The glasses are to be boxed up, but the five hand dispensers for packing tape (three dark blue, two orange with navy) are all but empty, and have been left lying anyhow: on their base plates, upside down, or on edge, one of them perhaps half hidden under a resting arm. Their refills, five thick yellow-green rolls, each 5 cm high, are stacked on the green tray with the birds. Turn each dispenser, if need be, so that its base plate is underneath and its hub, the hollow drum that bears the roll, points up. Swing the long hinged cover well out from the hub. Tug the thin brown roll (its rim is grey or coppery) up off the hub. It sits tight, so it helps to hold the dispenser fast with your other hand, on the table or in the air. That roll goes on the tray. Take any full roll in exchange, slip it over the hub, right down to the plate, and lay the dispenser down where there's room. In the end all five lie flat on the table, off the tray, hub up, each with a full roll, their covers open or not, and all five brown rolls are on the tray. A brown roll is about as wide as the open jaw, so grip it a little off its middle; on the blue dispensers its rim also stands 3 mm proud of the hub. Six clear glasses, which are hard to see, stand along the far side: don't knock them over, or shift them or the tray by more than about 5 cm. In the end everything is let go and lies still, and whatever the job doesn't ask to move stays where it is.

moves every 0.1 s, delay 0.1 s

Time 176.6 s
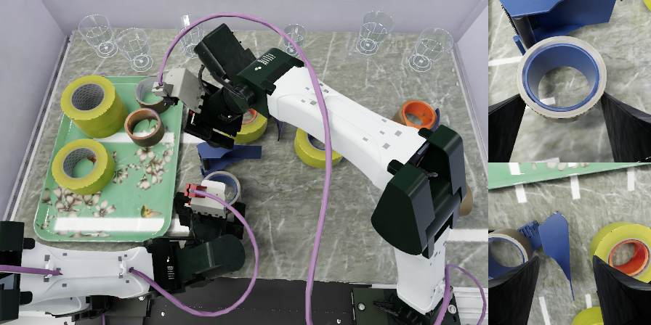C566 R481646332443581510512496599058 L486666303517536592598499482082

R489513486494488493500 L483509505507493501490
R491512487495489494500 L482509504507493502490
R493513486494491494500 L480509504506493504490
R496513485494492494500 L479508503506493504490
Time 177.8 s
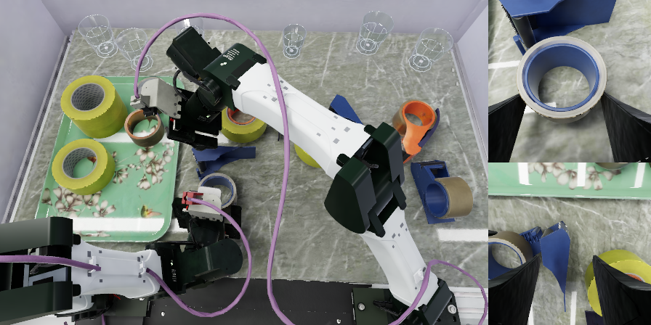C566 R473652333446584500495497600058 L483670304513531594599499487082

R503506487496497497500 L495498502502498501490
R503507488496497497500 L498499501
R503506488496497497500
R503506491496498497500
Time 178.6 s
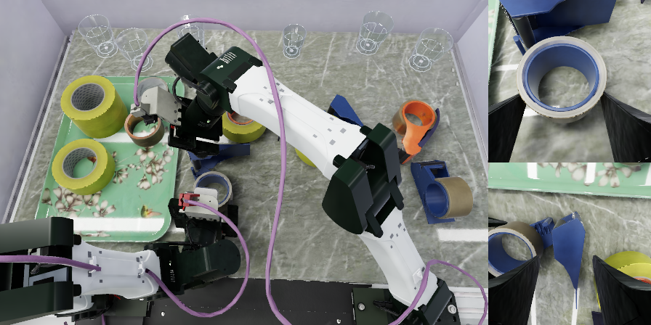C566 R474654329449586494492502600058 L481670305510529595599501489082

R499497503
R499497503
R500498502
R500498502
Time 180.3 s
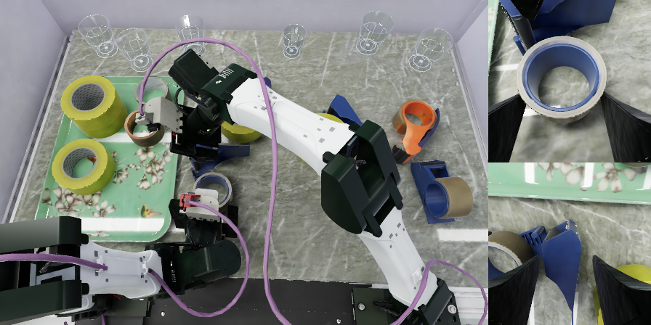C566 R472664330447585495493501600058 L481671305510529595599502489082

R502511498
R501505499
R502505499
R503506498
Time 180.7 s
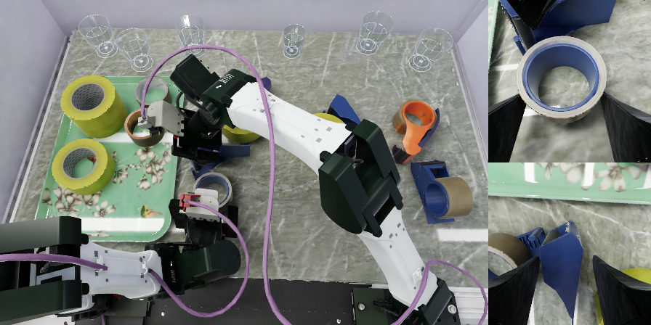C566 R472666330447585495493501600058 L481671305510529595599501489082

R503506498
R503505498500502498464
R502503498500501499464
R501500500501501499473
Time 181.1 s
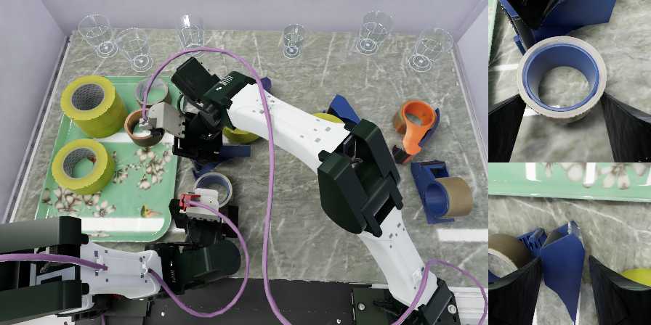C566 R472668330448585495494503600046 L481671305511529595599501489082

R501499501502501500481
R501499501502500500481
R501499501502500500481
R505507504503499497490
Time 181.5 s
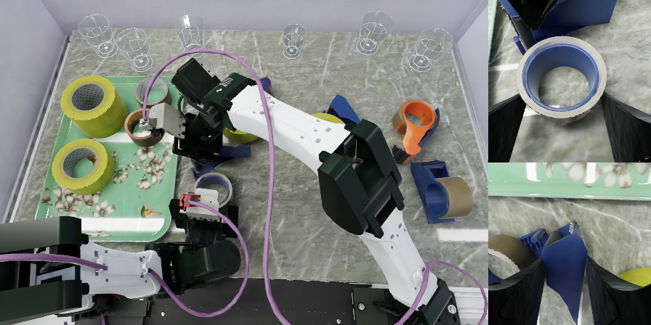C566 R472668329448585495495503600042 L481671304511529595599501489082

R508515506504499494490
R508514505504499494490 L501496501502499498490
R508514505504499494490 L501492503503497497490
R508514505503499495490 L502488504504496495490
R508514505503499495490 L502484505505495494490
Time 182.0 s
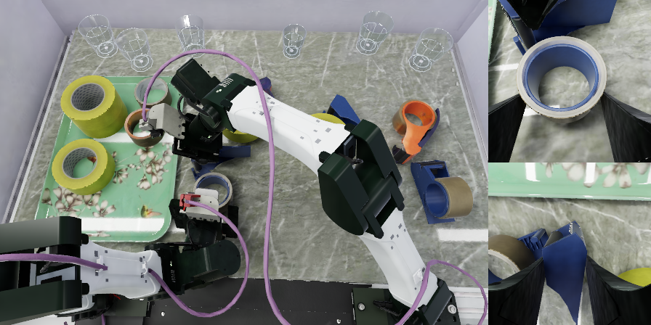C566 R472668329448585496495502600042 L481671304511529595599501489082

R508514505503499495490 L502479506506495494490
R508514505503499495490 L502475506506495494490
R508514505503499495490 L502468505505496495490
R508514506503499495490 L502462504504496495490
R509514506503499494490 L501456503504496496490
R510514506503499494490 L501458500502497499490
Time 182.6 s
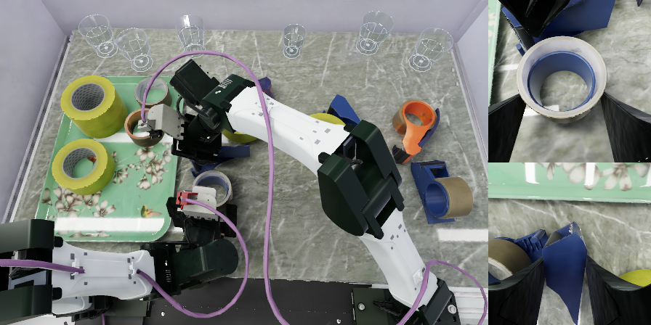C566 R472668329447585496495502600042 L482665305512528595599498488082

R510514505502499494490 L498469492499499504490
R510514505502499494490 L497477487498500506490
R510514505502499494490 L496485488498499506490
R510514505502499494490 L493487491499498505490
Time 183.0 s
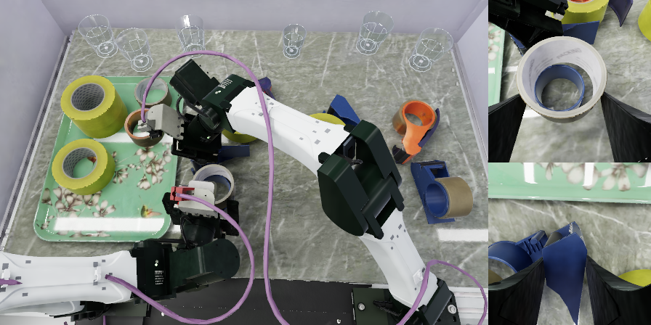C566 R472668329447585496495501600042 L483655302514528595599497486082

R510513505502499494490 L493487495500497504490
R509513504502499494490 L495484496501496502490
R509513504502500494490 L497481497502496500490
R508511503501500495490 L498484499502496499490
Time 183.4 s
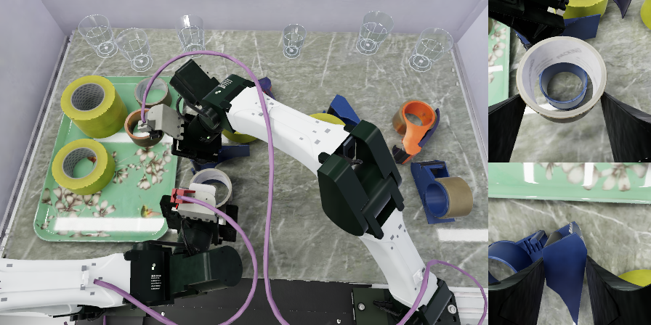C566 R472668329447585496494501600042 L482653300513531594599502486082

R507508503501500496490 L497488500503496499490
R506505502500500497490 L497490502503496499490
R504503501500500498490 L499489502503497499490
R504503501 L500489502503497498490
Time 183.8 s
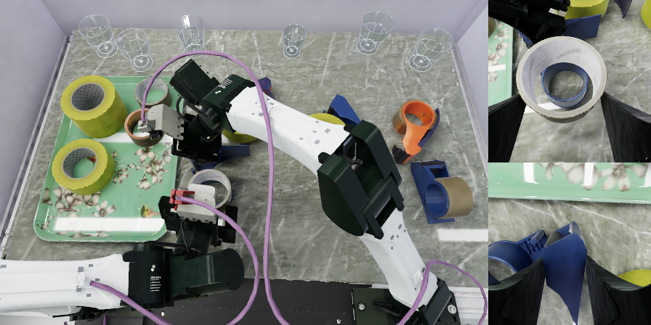C566 R472668329447585496494501600042 L482653299512532594599502486082

R504503501 L500489503503497498490
R504503501 L501490502503497498490
R504503501 L500493502502498498490
R504503501 L500496501
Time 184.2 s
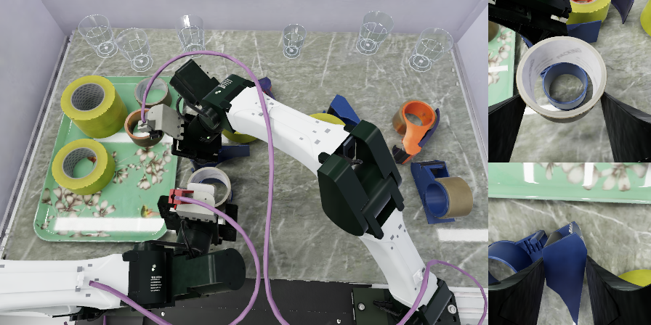C566 R472668329447585496494501600042 L482650299511530595599501488082

R504503501
R504503500
R503503500
R503503500
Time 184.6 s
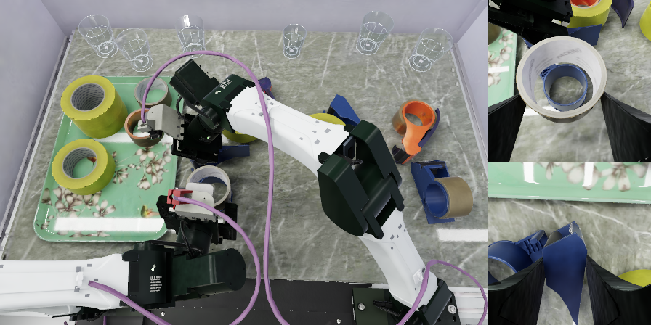C566 R472668329447585496494501600042 L482650300510529595599501489082

R501497498499500500518 L499501499500499500490
R498492496498500502518 L497501497
R498492496498500502516 L496501496500498500490
R494491493496499504500 L495501495500497501490
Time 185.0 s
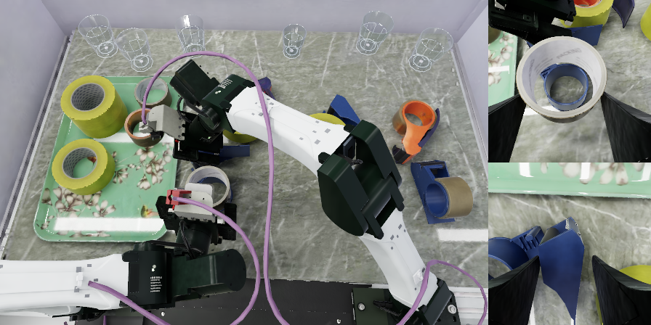C566 R473668330450587498495499600058 L481650299510529595599501490082

R493490492495499505500 L494501495500497501490
R493490492495499505500 L493502496500496501490
R492475493495502505500 L491505495500496502490
R492461493494504504500 L491505496500496503490
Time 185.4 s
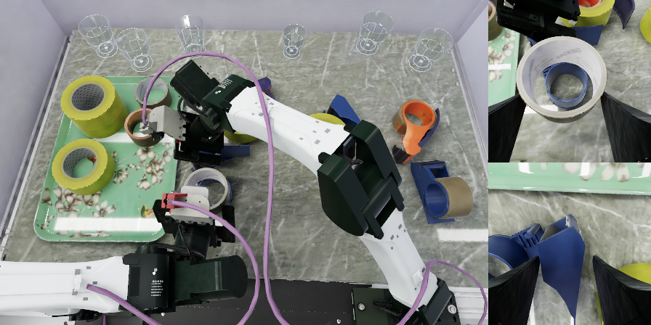C566 R474669330451587498494499600059 L481649298508529595600498492082

R501452494493508503500 L486506500500495503490
R511449496493512502500 L481508506500493503490
R529466494490515498500 L477509510500492503490
R541470494490517497500 L474510512500491503490
